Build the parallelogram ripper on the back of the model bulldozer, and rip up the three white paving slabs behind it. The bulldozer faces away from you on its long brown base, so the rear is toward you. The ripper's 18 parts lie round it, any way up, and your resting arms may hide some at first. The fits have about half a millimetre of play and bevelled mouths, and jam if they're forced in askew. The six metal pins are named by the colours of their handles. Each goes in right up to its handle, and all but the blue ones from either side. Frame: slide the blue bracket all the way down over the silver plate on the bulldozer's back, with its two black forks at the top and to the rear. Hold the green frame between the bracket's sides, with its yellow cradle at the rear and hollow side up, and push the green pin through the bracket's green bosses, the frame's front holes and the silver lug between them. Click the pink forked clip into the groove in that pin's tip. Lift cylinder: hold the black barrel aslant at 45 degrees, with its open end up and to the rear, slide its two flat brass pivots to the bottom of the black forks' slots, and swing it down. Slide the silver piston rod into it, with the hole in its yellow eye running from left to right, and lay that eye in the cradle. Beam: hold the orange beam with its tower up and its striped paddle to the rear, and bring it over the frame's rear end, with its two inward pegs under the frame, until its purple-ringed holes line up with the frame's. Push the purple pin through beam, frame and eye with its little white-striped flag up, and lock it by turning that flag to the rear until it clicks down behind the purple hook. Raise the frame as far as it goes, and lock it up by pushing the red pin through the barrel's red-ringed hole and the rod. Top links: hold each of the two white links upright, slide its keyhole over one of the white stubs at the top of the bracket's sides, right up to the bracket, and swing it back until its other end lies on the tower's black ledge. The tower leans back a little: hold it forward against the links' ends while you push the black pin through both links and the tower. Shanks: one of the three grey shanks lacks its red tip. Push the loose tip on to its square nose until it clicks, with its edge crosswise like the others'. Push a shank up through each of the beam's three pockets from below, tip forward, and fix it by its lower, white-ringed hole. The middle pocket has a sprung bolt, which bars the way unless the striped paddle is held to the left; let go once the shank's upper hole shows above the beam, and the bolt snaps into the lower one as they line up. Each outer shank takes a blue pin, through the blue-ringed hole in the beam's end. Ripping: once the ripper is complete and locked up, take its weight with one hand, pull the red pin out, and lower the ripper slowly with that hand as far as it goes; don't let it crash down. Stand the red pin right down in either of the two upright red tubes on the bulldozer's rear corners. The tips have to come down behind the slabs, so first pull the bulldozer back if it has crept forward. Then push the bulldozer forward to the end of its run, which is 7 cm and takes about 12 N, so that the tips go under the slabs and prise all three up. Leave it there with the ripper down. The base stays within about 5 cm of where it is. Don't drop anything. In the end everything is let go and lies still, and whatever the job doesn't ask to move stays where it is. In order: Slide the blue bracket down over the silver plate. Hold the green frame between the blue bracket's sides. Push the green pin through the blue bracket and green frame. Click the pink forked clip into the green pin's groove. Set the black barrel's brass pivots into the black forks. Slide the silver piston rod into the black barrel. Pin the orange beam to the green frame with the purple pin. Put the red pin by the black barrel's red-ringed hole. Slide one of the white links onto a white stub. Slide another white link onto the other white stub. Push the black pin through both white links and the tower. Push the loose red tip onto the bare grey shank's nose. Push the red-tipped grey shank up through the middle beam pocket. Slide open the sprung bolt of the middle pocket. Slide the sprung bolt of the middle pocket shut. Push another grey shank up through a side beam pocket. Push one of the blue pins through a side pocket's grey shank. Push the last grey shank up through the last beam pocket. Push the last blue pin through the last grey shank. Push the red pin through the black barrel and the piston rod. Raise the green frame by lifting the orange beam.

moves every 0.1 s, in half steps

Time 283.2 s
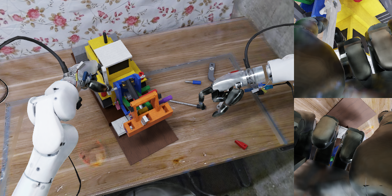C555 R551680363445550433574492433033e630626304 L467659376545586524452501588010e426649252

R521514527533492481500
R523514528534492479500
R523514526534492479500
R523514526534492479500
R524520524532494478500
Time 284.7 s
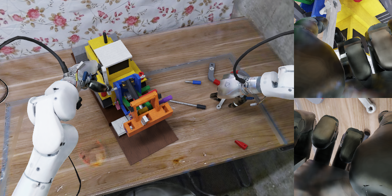C555 R574699385503600502581499441033e639625288 L467659376545586524452501588010e426649252

R524530516531498480500
R527532515531498480500
R524532511528498484500
R521530506521500486500
R517526505516500488500
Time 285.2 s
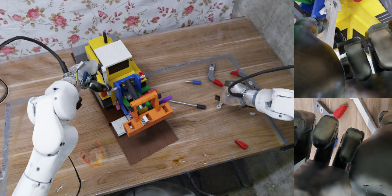C555 R582706391520594527581500442033e640629280 L467659376545586524452501588010e426649252

R504516499510500495500
R504512501508500496500
R505510504510498495500
R507512504510498495500
R508514502508500496500
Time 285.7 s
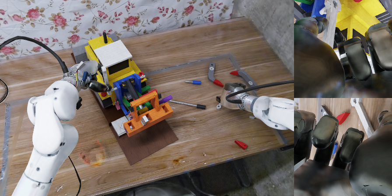C555 R584708392525590536582501442033e640631278 L467659376545586524452501588010e426649252

R508512502508500496500
R509510505508500494500
R508512502508500494500
R504510501
R501506498
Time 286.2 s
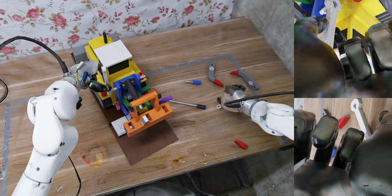C555 R586710393528587541582500442033e639632277 L467659376545586524452501588010e426649252

hold
hold
hold
R492506527
R485512548500502500500
R483508547
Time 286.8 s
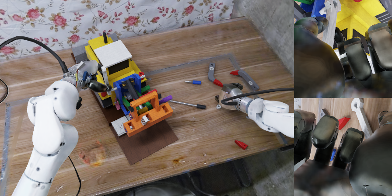C555 R584713398529587540581500442033e637635280 L467659376545586524452501588010e426649252

R487506542
R493510536
R495514530
R495508522
R500508515
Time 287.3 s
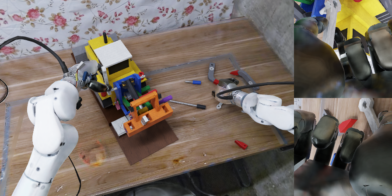C555 R583715405529587541581501442033e633638285 L467659376545586524452501588010e426649252

R503510511
R506514508
R506512508
R504508508
R499504504497500501484
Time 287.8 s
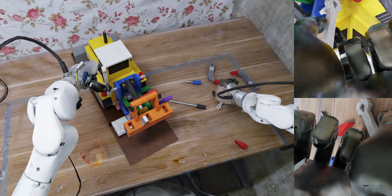C555 R584718407529587540581500442030e631639286 L467659376545586524452501588010e426649252

R494506500499500502484
R496504499500500500490
R499506497
R501504498500500500483
R500502500500500500485
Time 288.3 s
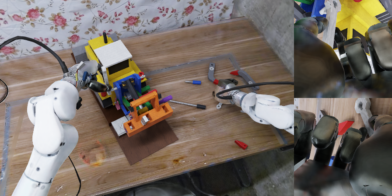C555 R584718407528587540581500442009e631639286 L467659376545586524452501588010e426649252

R500502500500500500494
R500502500500500500494
R500500500500500500494
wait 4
R500476500
R500450500
R501430503
R503428505
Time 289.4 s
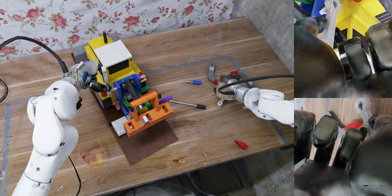C555 R583710406528587540581501441009e633636286 L467659376545586524452501588010e426649252

R501456503
R501480503
R501496498
hold
R499496502
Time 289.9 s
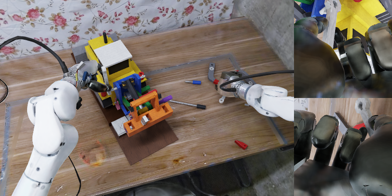C555 R584706406528587540581501442009e635634286 L467659376545586524452501588010e427649252

hold
hold
L503500499
hold
L504500499
L504500499
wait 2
L506500502
L508500502
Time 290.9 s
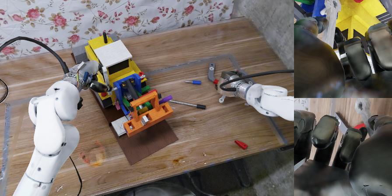C555 R584706407528587540581501442008e635634286 L468659376545586524452501588010e427649253

L511498505
L508498507
L508500507
L509500505
L511500505
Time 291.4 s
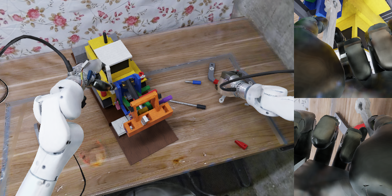C555 R584706407528587540581501442008e635634286 L470659378545586524452500588010e428649254

L511500505
L511502505
L509500505
L509500505
L509500505
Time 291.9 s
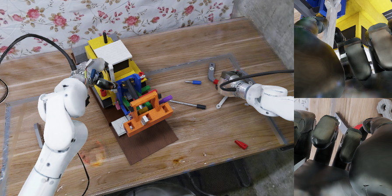C555 R584706407528587540581501442000e635634286 L472659379545586524452500588010e429649256

L505500504
L504500501
hold
hold
L504502495512500508492
L505502491524502516492
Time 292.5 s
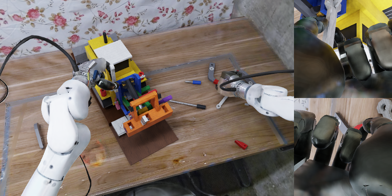C555 R584706407528587540581501442000e635634286 L473659379542586529452494588010e429650254

L509504486530502518492
L509504484530500518492
L509506484530500518492
L509506484530502518492
L507508485531502516492
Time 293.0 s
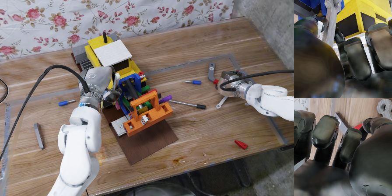C555 R584706407528587540581501442000e635634286 L474660376529581552456463582010e430655240

L507508485531502516492
L507510485530502518492
L506512487530500518492
L506512487530500518492
L506514487530502518492
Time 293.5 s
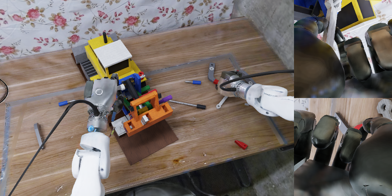C555 R584706407528587540581501442000e635634286 L475661374518567572464436568010e432657229

L505514489530502518492
L505514489530502518492
L504510493516500509492
L503506497
L501504498
